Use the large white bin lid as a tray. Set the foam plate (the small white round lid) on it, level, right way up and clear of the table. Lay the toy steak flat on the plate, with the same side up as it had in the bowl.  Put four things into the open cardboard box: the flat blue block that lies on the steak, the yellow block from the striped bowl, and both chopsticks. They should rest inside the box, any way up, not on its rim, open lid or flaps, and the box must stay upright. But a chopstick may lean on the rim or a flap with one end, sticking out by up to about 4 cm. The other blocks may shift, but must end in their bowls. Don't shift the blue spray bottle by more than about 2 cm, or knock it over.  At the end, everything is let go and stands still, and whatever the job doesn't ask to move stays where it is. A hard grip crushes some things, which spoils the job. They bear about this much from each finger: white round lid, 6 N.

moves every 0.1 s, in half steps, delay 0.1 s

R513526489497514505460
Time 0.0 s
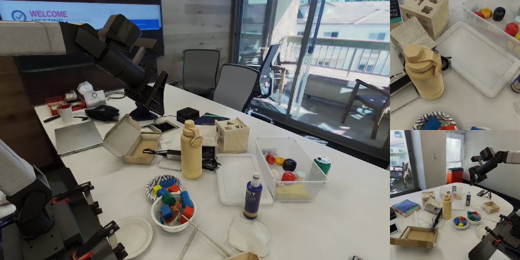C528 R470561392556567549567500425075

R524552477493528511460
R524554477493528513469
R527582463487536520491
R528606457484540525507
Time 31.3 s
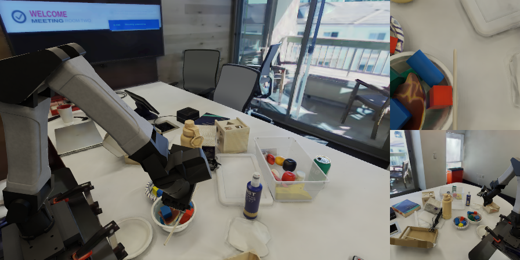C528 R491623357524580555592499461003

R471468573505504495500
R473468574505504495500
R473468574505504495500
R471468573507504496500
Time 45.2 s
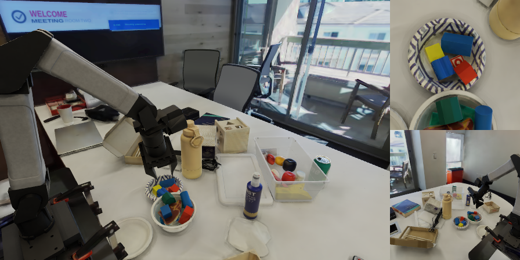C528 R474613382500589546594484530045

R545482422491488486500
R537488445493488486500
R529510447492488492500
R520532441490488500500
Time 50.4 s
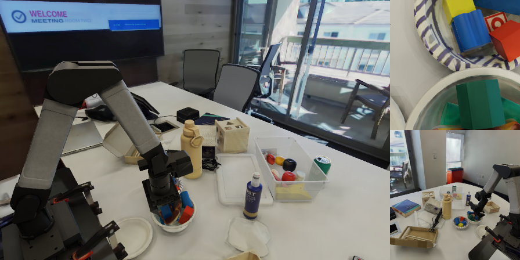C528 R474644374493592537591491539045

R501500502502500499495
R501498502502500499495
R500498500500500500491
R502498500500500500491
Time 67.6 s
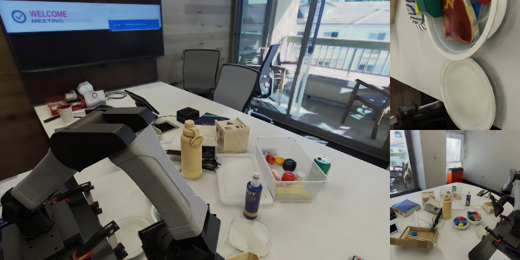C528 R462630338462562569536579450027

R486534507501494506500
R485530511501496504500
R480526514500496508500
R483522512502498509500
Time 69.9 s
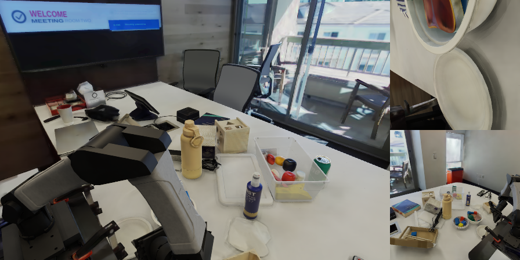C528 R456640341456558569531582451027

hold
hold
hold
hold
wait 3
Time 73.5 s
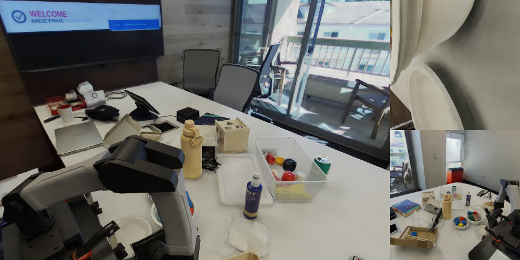C528 R450656350455557569530582451027

R506498499
R506498499
R506498499
R506498499
R506498499
R506498499
R504498499
R506498499
R504498499
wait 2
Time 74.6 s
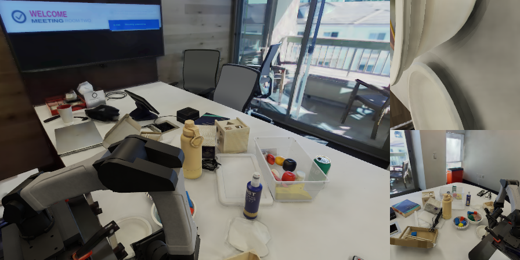C528 R451656350456558569531582451027

hold
hold
R510500490499500498478
R516502483499500496478
R523502479497500493491
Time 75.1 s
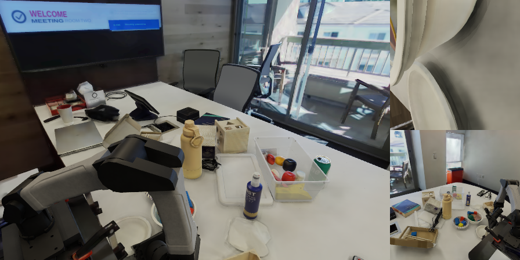C528 R451656350456558569531582451009

R519502480
R513502480
R508502481
R501502486498498501500
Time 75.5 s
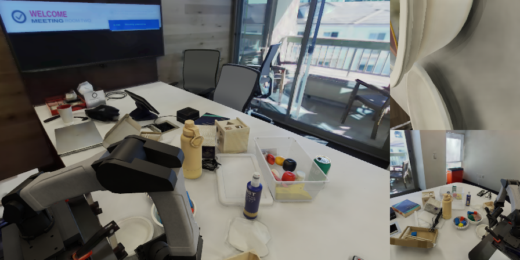C528 R453656349458559569533581451003

R496502493
R488502497499498504500
R485502503499498506500
R480500506501498506500
R481500504501500506500
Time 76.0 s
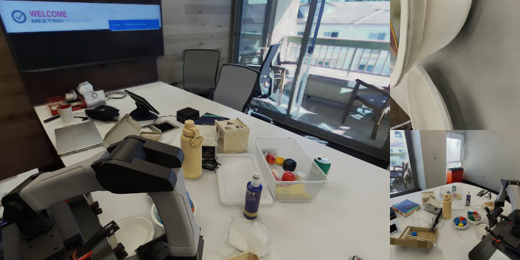C528 R454656348458559569533581451003

R485502503
R489502502
R492502500
R492502500
R492502500
R492502500
R492502500
R492502500
R494502501
R494502501
R496502501
R496502501
R496502501
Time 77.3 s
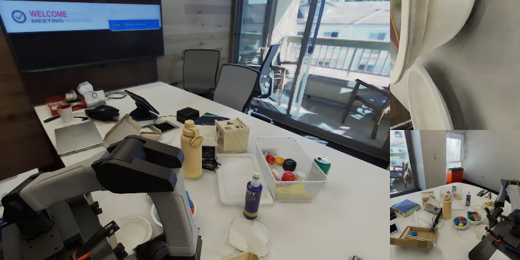C528 R452655349457558569532582452003

R496502499
R496502499
R496502501
R496502501
R496502499
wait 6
R500500500500498500496
hold
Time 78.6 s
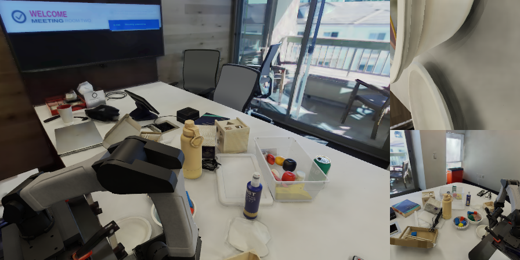C528 R452655349456558569531582452003

hold
R502500500498500500508
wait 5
R500480502486496491500
R497460505473492482500
R503434503463490475500
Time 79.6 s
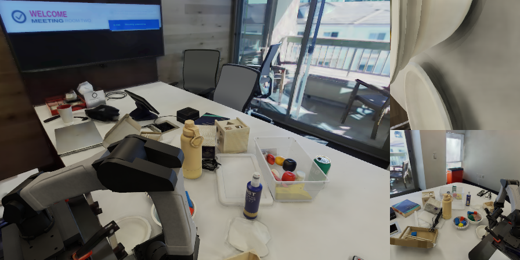C528 R450656350456560567533580450003

R517422496458490470500
R517420490461492473500
R503420486466492480500
R516426493484494482500
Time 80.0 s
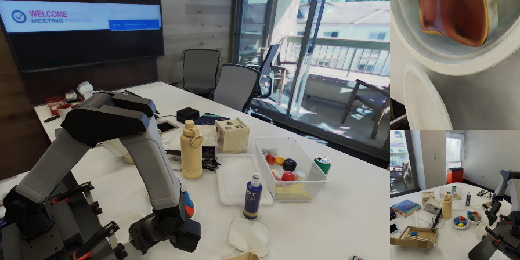C528 R450644350462577551548563440003

R535426500500492482500
R542440506512508493500
R549452511520522503500
R561462522526532504500
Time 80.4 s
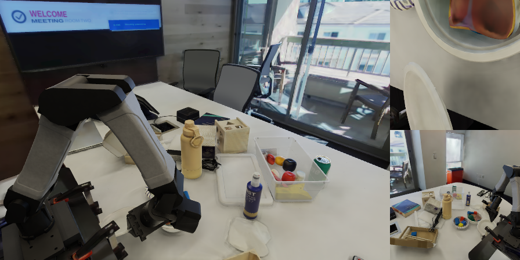C528 R451635350462580547551560438003

R565468531527540506500
R565478538527542508500
R566480542527546508500
R569480540527548508500
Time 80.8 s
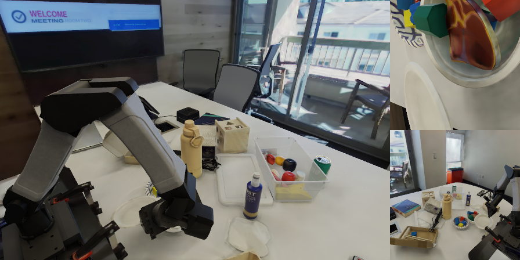C528 R461631354470573562538568438003

R569478540526550510500
R556480542525552514500
R544480541527552518500
R540474538527550518500
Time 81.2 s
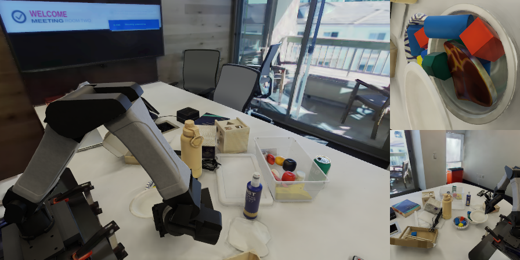C528 R469630359482567572525574438003

R534470532525544518500
R531468526521536515500
R525470518516528512500
R521474517514524509500
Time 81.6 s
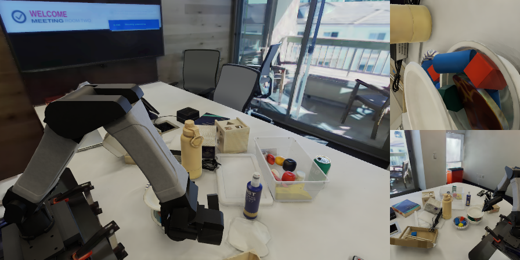C528 R477629364497559581508581441003

R517478516513520507500
R514478518513518507500
R512478517511516507500
R512478517511514507500
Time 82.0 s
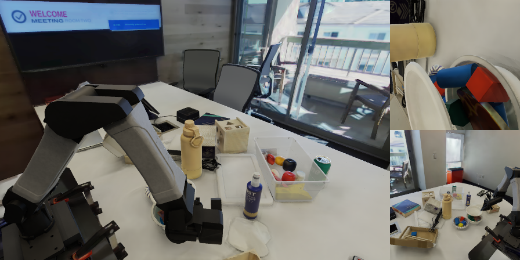C528 R480629367504556583501583444003

R510478517511512505500
R510478519509512504500
R505478515509508504500
R502478511507504504500
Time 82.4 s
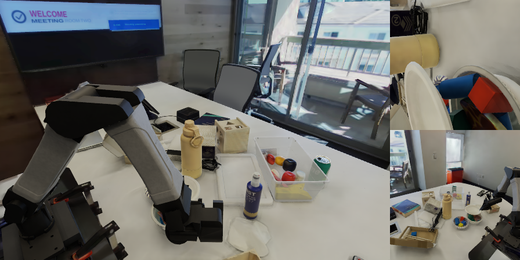C528 R482629368508554584496584446003

R503478507506502501500
R503480505
R503480503
R503480503505500497500
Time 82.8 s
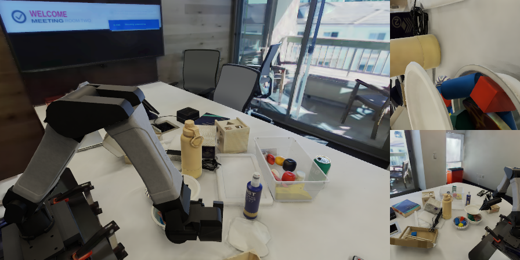C528 R482629369508554584493584447003

R503482503
R504484501
R502486500
R502492500
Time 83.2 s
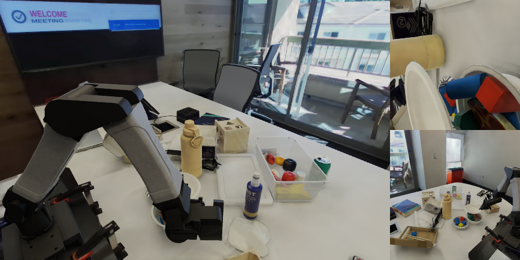C528 R482627370508552585494585448003

hold
hold
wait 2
R519508515496512499500
R542512530492524500500
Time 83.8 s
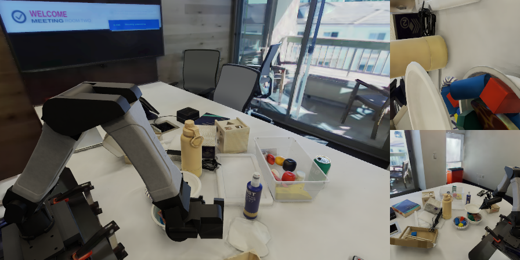C528 R483627370510552585496586448003

R547520544491534510500
R544530549493540523500
R545530547494544527500
R549532546496546528500
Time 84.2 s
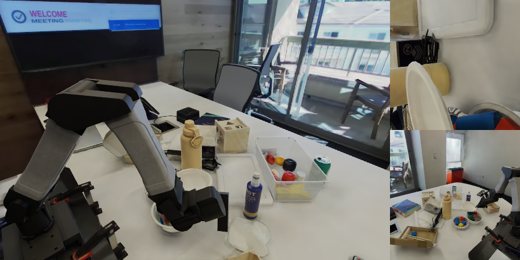C528 R491628376522552583497585448003

R556530542495544523500
R561532539495542521500
R559536528496538518500
R567538532495538513500
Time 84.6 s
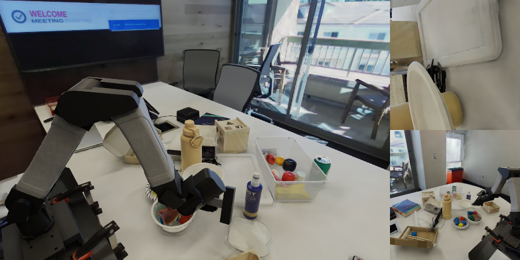C528 R500627386536553577483585449003

R574536536495542511500
R576540542495544511500
R576544544495546511500
R576548542495546511500
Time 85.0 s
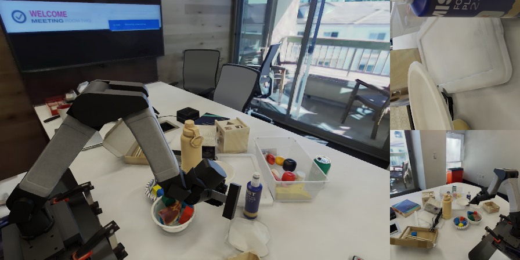C528 R509628393546554570474584452003

R577548538495548511500
R576550536493548511500
R574552536493548511500
R574556534494546509500
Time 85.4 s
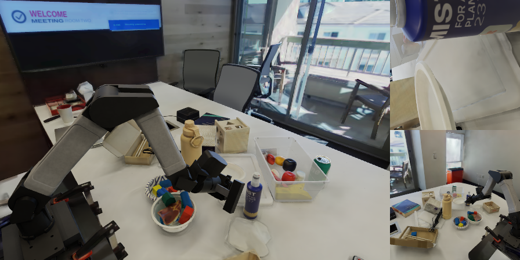C528 R519631402556557560462582457003

R573562531494546509500
R566574525496542507500
R561582520497538503500
R543594508497530503500
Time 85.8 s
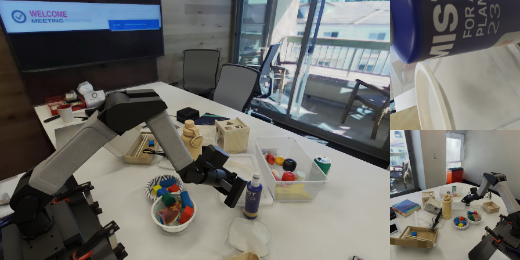C528 R528636410565558549454581464003

R530594497495522503500
R520586492495516503500
R516572491496512501500
R515560495498508500500
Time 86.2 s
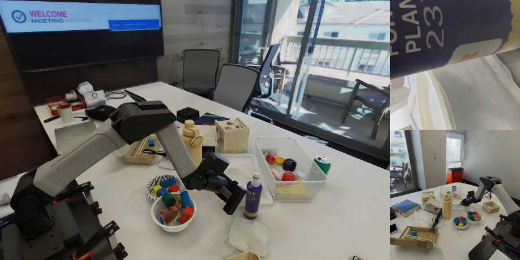C528 R531646411568560543449580468003

R511554496498506500500
R509552498
R505552497496504499500
R499538498498502501500
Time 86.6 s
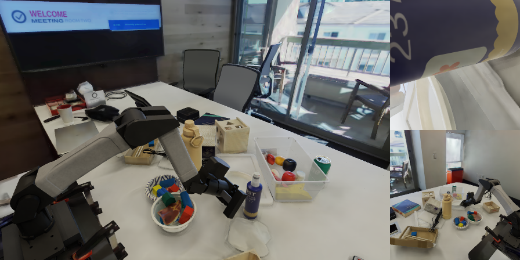C528 R533649411568559542450580469003

R490526498
R490522498
R490524498
R493524496
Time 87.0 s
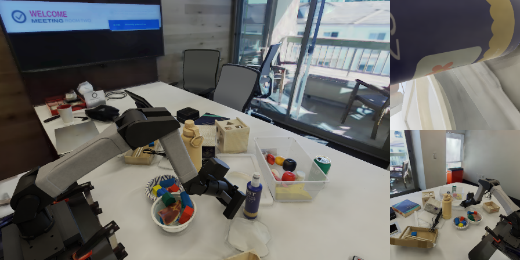C528 R532650411568559542450580469003

R493524494
R495522495
R493524494
R493524494
R493524494
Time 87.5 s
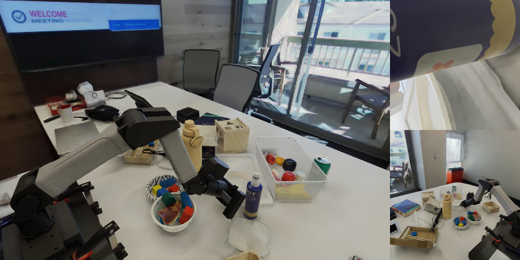C528 R532650412569559543450581469003

R493524494
R493522494
R493520494
R495514495
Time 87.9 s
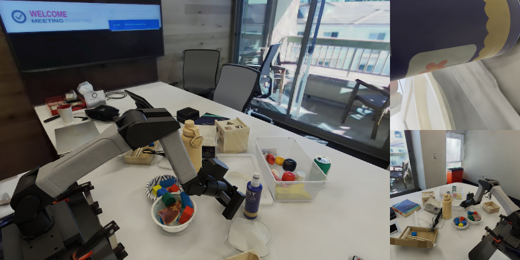C528 R532651411569559542450581469003

R497510497
R497506497
R499506498
R499504498
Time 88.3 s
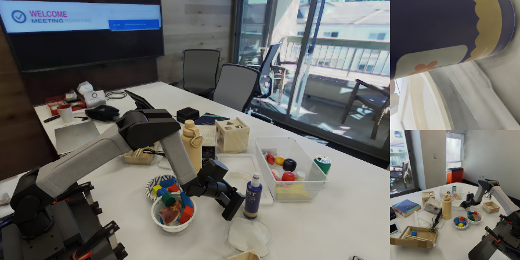C528 R532652411569560541449580469003

R499504498
hold
hold
R500502500500498500514
R500502500500498500511
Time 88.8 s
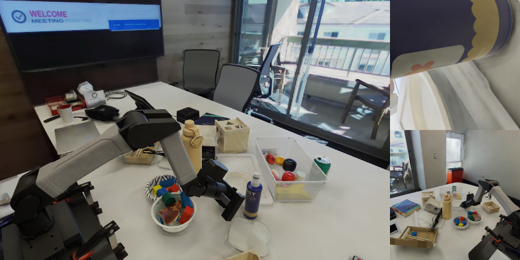C528 R532653411569560541449580469006

R500498500500498500505
R503492503
R505488503
R505488503
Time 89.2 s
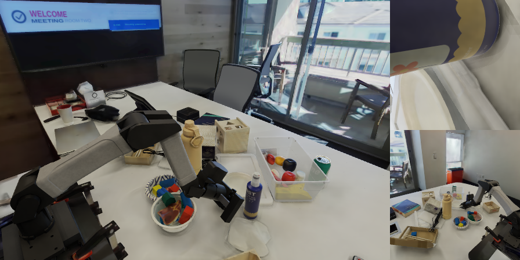C528 R531654411568561541448579468014

R505488503
R505488505
R505470503503498495500
R507450504504500491500
R488450479496492499500
R475446457489486504500
R488446464490488500500
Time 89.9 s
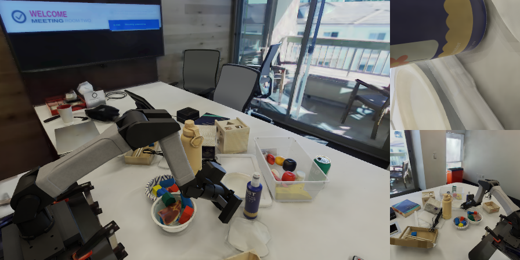C528 R527654409565564541446577465014

R496424472489478495500
R491406484487468495500
R478390487483458494500
R477380484483454492500
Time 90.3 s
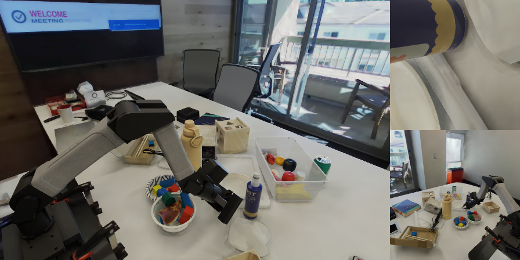C528 R521651402555574540444568452014

R485384484483452486540
R495392487484450482540
R490416483482450481540
R486426480480450481524
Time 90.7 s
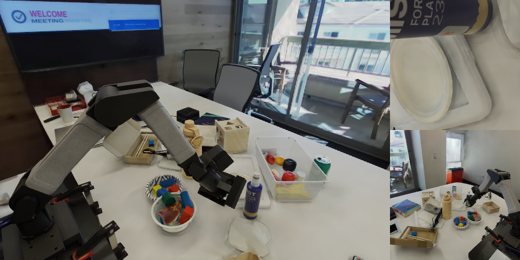C528 R514640398542580543455559433057

R477436476480452481510
R471446473481452483500
R481452477488464483500
R475458476485462484500
